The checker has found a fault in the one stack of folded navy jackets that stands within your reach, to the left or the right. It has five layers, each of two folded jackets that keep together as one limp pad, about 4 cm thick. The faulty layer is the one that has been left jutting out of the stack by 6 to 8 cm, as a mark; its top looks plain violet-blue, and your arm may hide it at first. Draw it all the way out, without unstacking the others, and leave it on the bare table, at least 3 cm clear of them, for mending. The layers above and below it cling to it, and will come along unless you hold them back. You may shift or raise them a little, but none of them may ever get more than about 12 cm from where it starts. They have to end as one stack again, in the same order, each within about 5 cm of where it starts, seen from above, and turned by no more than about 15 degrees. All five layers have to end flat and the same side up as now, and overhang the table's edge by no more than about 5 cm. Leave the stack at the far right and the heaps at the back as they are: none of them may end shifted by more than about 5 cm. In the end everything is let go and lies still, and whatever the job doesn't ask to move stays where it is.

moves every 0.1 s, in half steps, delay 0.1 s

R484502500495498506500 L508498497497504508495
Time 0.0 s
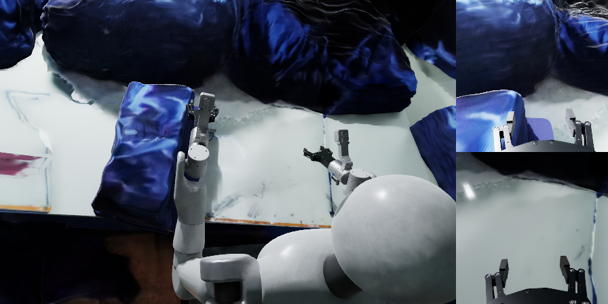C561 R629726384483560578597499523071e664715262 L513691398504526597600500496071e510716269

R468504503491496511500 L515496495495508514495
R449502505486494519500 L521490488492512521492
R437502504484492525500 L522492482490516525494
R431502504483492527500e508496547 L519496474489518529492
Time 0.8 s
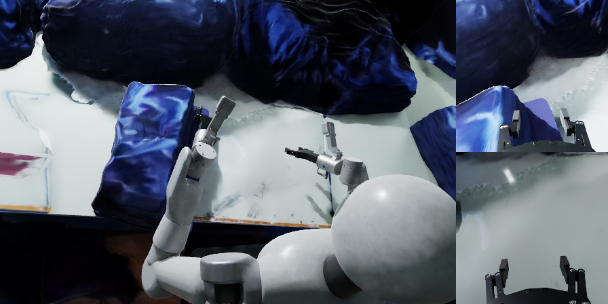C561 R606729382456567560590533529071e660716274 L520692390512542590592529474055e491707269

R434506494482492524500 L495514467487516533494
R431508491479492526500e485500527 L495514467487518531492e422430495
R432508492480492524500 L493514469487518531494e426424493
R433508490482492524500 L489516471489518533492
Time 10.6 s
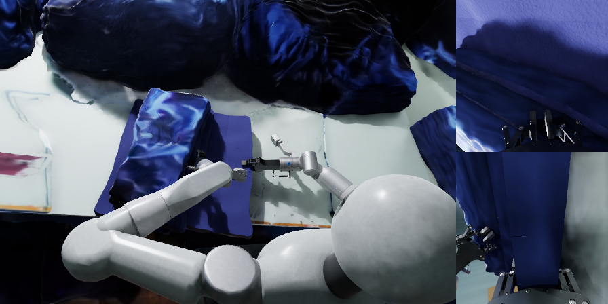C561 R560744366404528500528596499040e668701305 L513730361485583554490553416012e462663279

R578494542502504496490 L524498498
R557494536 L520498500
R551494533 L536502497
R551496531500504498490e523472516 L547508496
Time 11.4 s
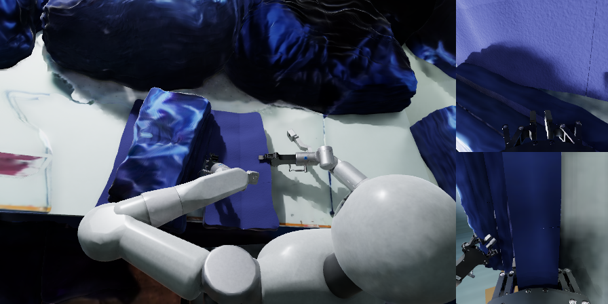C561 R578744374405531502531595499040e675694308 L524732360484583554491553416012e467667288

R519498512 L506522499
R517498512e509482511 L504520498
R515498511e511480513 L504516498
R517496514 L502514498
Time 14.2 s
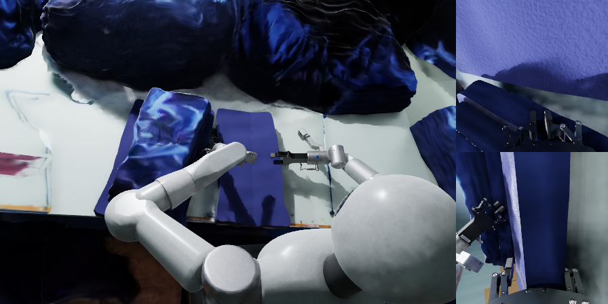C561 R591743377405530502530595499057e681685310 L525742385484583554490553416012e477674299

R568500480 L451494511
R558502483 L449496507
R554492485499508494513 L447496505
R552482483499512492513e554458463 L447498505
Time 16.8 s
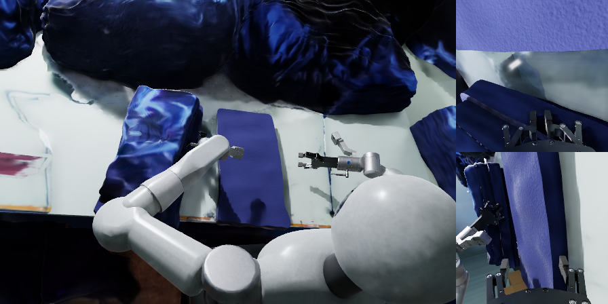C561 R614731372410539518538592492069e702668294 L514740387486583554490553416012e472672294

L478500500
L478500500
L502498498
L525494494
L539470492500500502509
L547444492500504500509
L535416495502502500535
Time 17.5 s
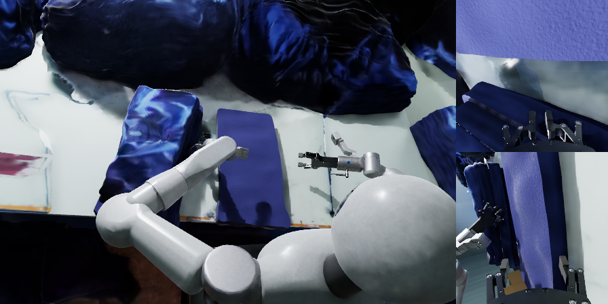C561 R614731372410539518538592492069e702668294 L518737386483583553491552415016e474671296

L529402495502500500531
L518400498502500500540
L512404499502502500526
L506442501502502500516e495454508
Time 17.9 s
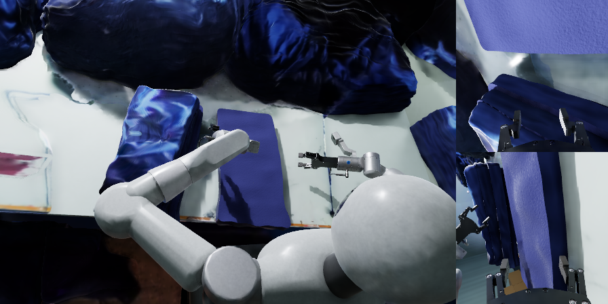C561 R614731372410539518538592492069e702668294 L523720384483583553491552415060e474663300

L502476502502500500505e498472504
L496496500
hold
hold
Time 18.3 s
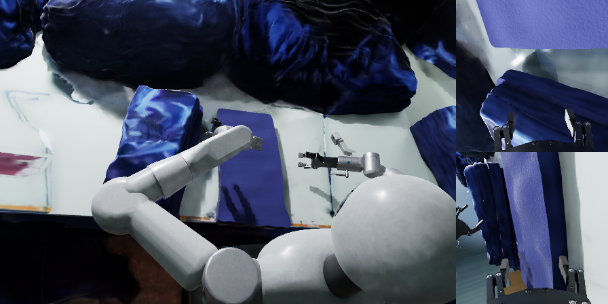C561 R614731372410539518538592492069e702668294 L523715384483583553491553416070e473658300

hold
hold
hold
hold
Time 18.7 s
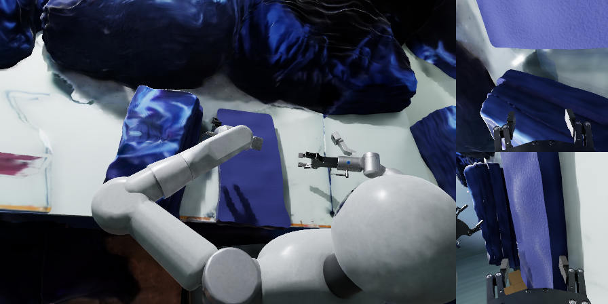C561 R614731372410539518538592492069e702668294 L524715384483583554491553416070e473658300

hold
hold
hold
hold
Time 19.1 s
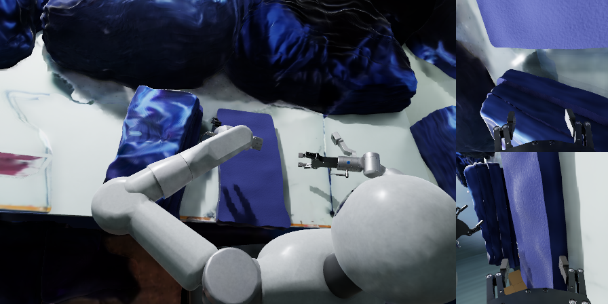C561 R614731372410539518538592492069e702668294 L523715384483583553491553416070e473658300

hold
hold
hold
hold
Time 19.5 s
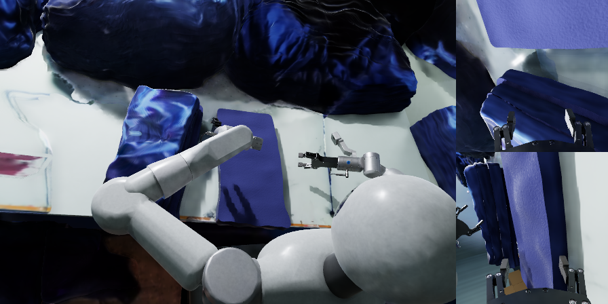C561 R614731372410539518538592492069e702668294 L523715384483583553491553416070e473658300

done
